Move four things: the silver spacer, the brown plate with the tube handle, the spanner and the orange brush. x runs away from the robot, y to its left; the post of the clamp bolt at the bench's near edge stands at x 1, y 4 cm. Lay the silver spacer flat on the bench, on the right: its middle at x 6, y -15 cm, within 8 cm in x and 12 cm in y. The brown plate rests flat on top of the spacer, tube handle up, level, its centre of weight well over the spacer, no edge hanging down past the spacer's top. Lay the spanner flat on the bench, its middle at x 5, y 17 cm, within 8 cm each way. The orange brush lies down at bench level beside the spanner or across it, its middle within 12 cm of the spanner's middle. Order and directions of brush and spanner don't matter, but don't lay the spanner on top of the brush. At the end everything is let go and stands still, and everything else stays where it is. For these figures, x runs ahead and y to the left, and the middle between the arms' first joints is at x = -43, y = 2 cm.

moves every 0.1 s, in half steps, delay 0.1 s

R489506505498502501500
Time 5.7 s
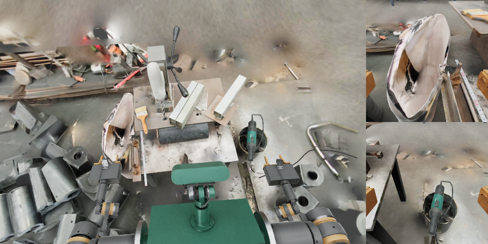C563 R613788346494536593600500506072e621773202 L397781346493534594600500508072e406785206

R476508510
R452518522494504501495e471524534
R433528532489508502495e456534550
R410534541489510502492
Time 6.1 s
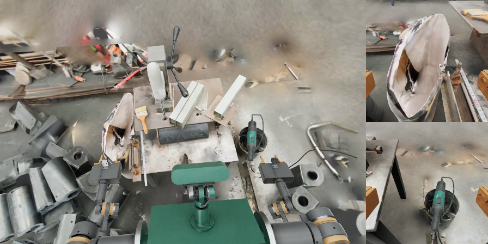C563 R604793350498541591600500502067e613777208 L397781346493534594600500508072e406785206

R400538544489510502494
R394540548488510503493e405524572
R395542547486512504495e412516575
R398538548488510503492
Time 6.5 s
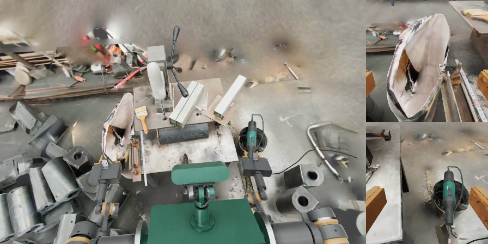C563 R584804359507551586600500492056e593782222 L397781346493534594600500508072e406785206

R395540547488510503494
R394540548486512504493
R395540547485512502495
R407532543489508502494
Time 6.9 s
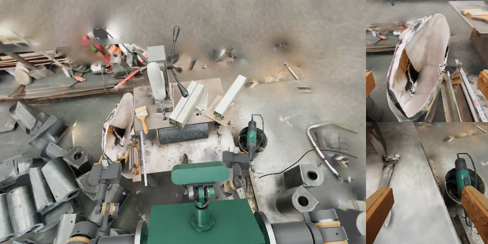C563 R565813367513559580599500484047e577781235 L397781346493534594600500508072e406785206

R415528538491506501500
R441518526494506501500
R464506517497502502500
R482498509
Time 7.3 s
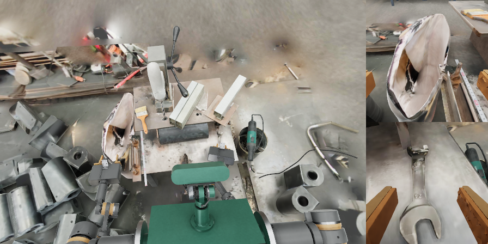C563 R550819374517564575598499479042e568779247 L397781346493534594600500508072e406785206

R493496504
R497496502
R497496502
R496496500
R496494500
R497494502
R497496502
R496496500
R496496500
R495494503
R495494503
R497496502
R496504509
R497510518500496500500
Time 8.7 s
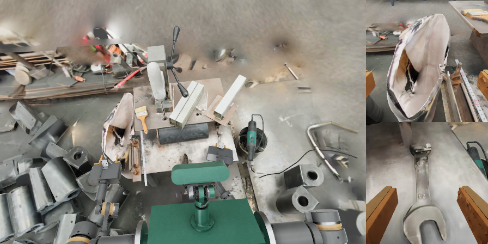C563 R550820375517564575598499479042e568779250 L397781346493534594600500508072e406785206

R499526536500492500500
R499540552501490502500
R501536544500492500500
R502530529
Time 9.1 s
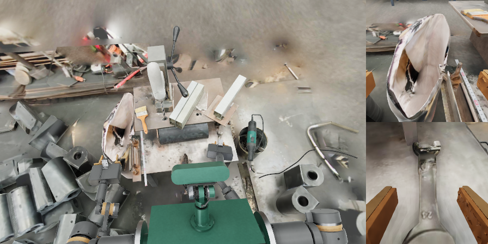C563 R550827382512565575599499484042e571780256 L397781346493534594600500508072e406785206

R499520517
R497512507
R495506503
R495504503
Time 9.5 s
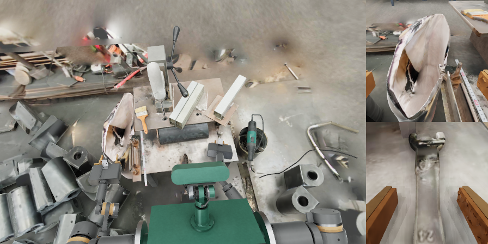C563 R550832385512565575599499485042e573781260 L397781346493534594600500508072e406785206

R497500502501500502460
R497496502501500502460
R496496500500498500468
R496496500500498500477
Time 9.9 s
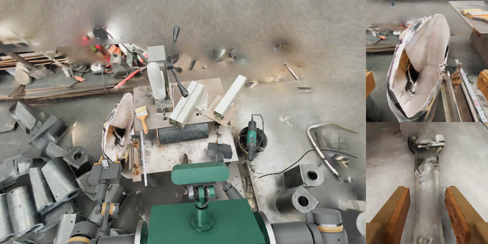C563 R550832386511564576599500485024e573781260 L397781346493534594600500508072e406785206

R496496500500500500477
R496496500500500500477
R494486494
R493476488
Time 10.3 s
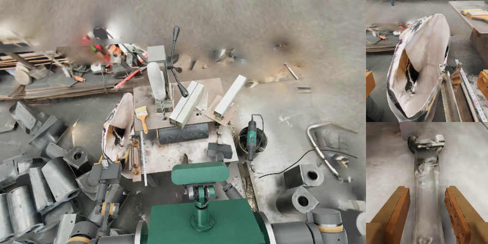C563 R551832385512565575599499485024e572781259 L397781346493534594600500508072e406785206

R491458477
R489442467
R489452474
R491468485
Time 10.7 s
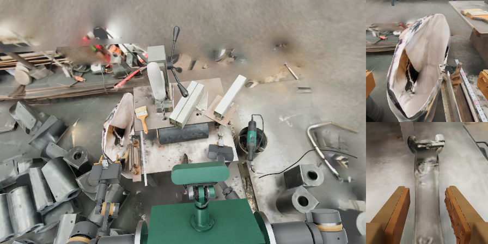C563 R550824379512565575599499485024e570780253 L397781346493534594600500508072e406785206

R493482492
R495492499
R497496502
R497494502
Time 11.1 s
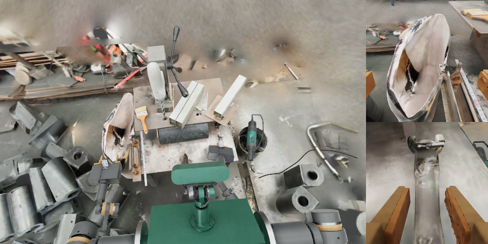C563 R550822377512565575599499485024e570780250 L397781346493534594600500508072e406785206

R497494502
R494494501
R494494501
R497494502
R497496502
R495494503
R496494500
R496494500
R495496503
R497496502
R497494502
R495494503
R490488492501494502490
R488484479501488502490
R476472453500476500490
R465460435500466500490
R441452433501458502490
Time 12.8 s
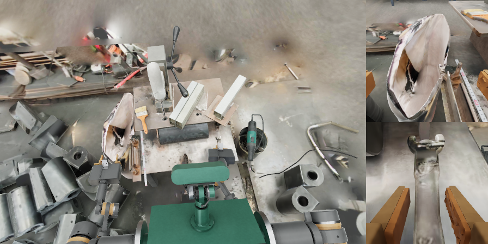C563 R545817369499565576600499503024e572780243 L397781346493534594600500508072e406785206

R419446437501450502490
R406446449501452502490e553522506
R396450460501458502490e552526539
R391462475504468500490
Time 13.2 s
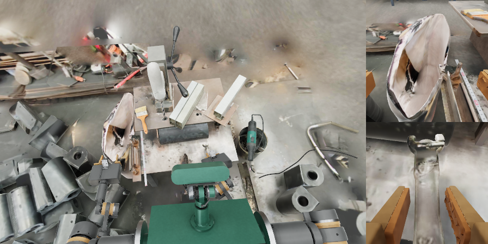C563 R528808357475566571594500534024e577781239 L397781346493534594600500508072e406785206

R384472482503478501490
R380484487500486500490e474494549
R376490493501492502490e474492558
R378492495504494500490
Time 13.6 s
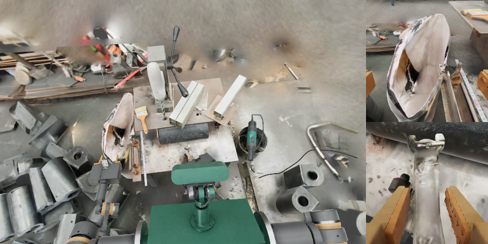C563 R500805354464566566588500547024e573780248 L397781346493534594600500508072e406785206

R380494491502496499490
R377496490500494500490e441466541
R378498492e442462543
R407530501503502501490
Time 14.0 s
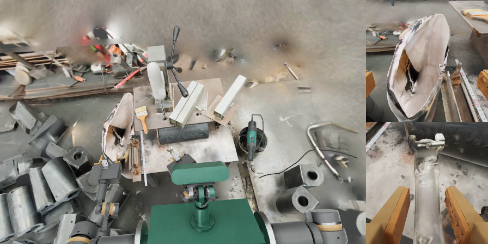C563 R475806352463565566587500549024e562774256 L397781346493534594600500508072e406785206

R429562506501508502490
R461580509499512498490
R485582514502514499490
R493566511502508499490
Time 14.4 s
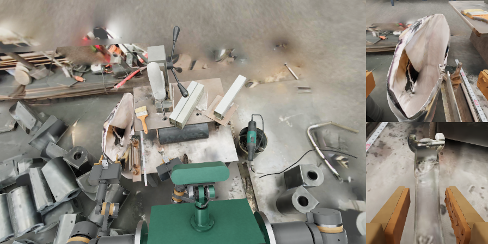C563 R466821354468565569591501542024e555769263 L397781346493534594600500508072e406785206

R494548506501504497490
R495528503
R494514501
R494502501501498502516
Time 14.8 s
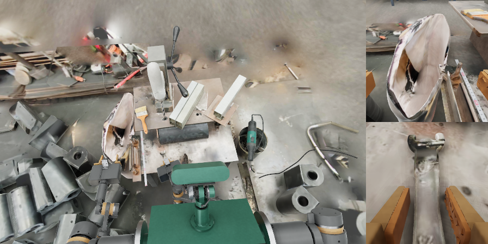C563 R466832355472565570592499538024e553766267 L397781346493534594600500508072e406785206

R496494500501498502516
R496494500500500500514
R495494499
R495494499
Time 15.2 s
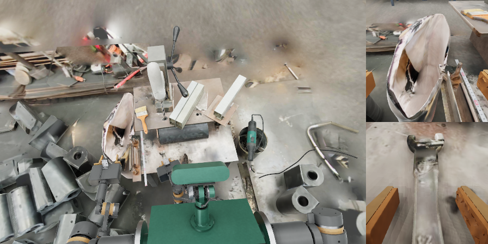C563 R466832355471565570592500539040e553766268 L397781346493534594600500508072e406785206

R496494500
R494494501
R496494500
R496492500
R495494499
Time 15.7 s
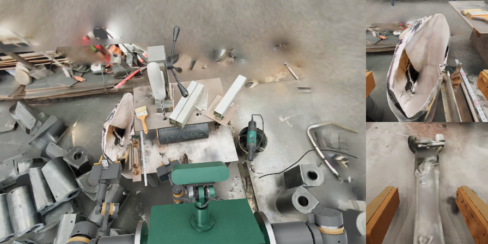C563 R465831355471565570592500539040e553766268 L397781346493534594600500508072e406785206

R495494499
R496494500
R494494501
R494494501
R495494499
R496494500
R496494500
R496494500
R495494499
R495494499
R496480498
R498464497
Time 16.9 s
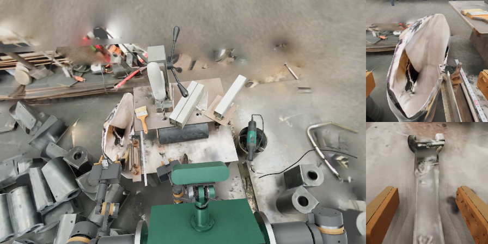C563 R466831355471565570592499539040e553766267 L397781346493534594600500508072e406785206

R499434491
R500406484
R510390482
R520378483
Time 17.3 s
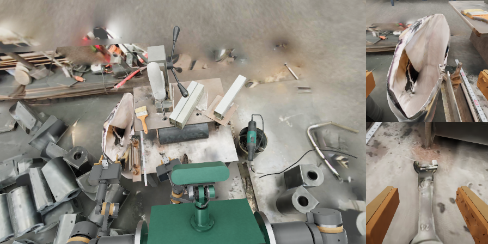C563 R468813352471565571592498539040e555769260 L397781346493534594600500508072e406785206

R553400491502500503500
R584422500505500504500
R607444510505502504505
R615460512502502503505
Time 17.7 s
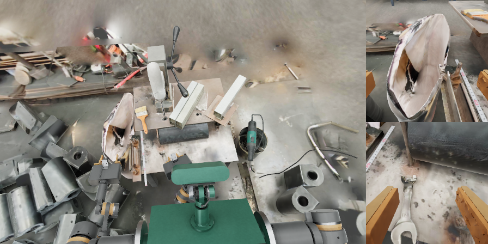C563 R485795352470562572592499539043e562774251 L397781346493534594600500508072e406785206

R618468513504502502505
R617464515505502504500
R617466515
R617464515504502502500e585536524
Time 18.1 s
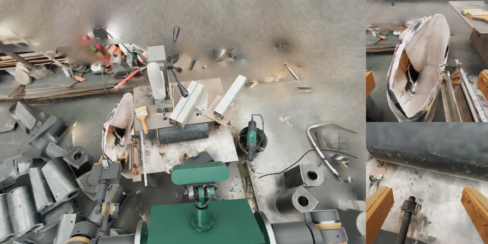C563 R511789355471561573593500538048e575781248 L397781346493534594600500508072e406785206

R617464515507502503505e598538534
R621464518507500500505
R620466516505502501505
R618466517e599518536 Le488498500
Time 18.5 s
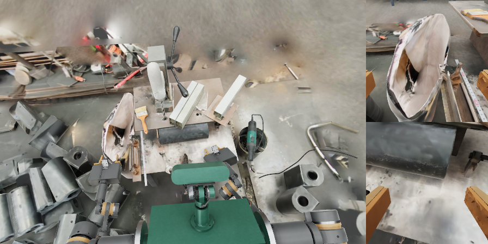C563 R538782358471558576593500536054e594787252 L397781346493534594600500508072e406785207

R618466517504502502500e615514547 L508500509497498499500e498506515
R621462518507500500500 L516498518496498500500
R620464516504500500506 L537492541492496498494
R620466516505502501506e621490525 L552490559486492497494
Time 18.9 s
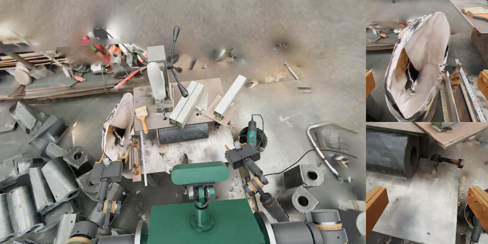C563 R564776361471557577594500535059e616788258 L400782350490539592599500511068e410787217

R620466516e639480521 L570482577482490494492
R623468514504500500500 L578480586480490494494
R622464515505502501505 L579476592482490494492
R622466515504502500505e635448491 L579478592482488494494
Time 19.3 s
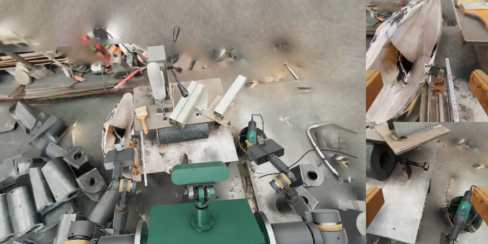C563 R591769365471554579594501534065e642782259 L415781367484554583598500519056e427788246

R620466516504502500505e647430481 L581480591481488495493
R624470516 L581480591481490495494
R612472514504502500500 L569482580482490494493
R601474511e595422456 L559482567484490496500
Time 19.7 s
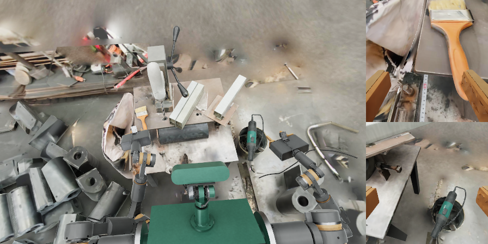C563 R616762368472551581595500533069e666770254 L432778385480566572596500527046e442779271

R567484506e586422469 L541486545490494499500
R539492502 L525490529496498498500
R514496501 L510498513
Re510488494
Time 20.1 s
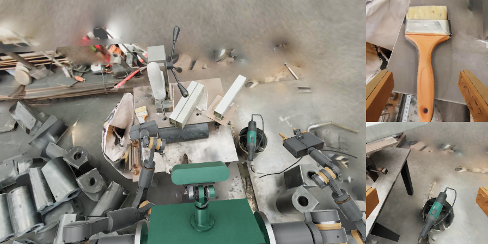C563 R627759369473551582595500532069e677760249 L439777392479571568596500530045e448772281

Re509490495
hold
R496500500
R496500500
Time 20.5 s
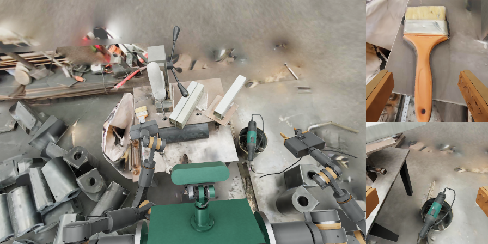C563 R627760369473551582595500532069e679757248 L439776392479571568596500530045e448772282

R495498499
R496498498
R497500499
R496500500
R495500499
R495500499
R495498499
R499498498e500500496
R511498498500504500500e506492491
R526498496500510500500e517478485
R538498493499512498500e527462479
R549494491498512497500e535448476
R555488490500514496500e541434475
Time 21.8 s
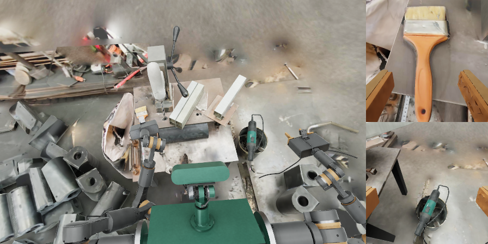C563 R636759368481552583597499523069e685749244 L439776392479571568596500530045e448772282

R557482489500516496500e544422476
R551478488500514496500e544410480
R543474490500512496500e542398484
R533470492501510495500e538390493
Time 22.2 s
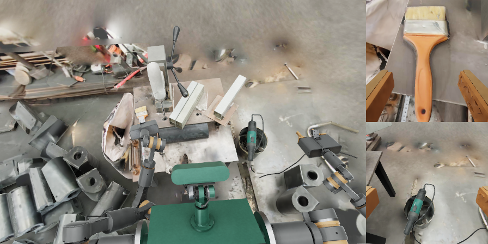C563 R648754366492551585599497511069e693730240 L439776392479571568596500530045e448772282

R517468494501506495500e533382501
R501472495e525378510
R487472498e517376520
R470480497497494499500e510378531
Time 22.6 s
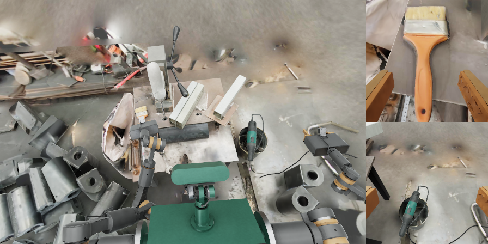C563 R650746366496550586600495507069e699708241 L439776392479571568596500530045e448772282

R456490496496488500500e501382539
R446500493491488501500e492390549
R438508491489486502500e484398559
R432520485486484504500e478410560
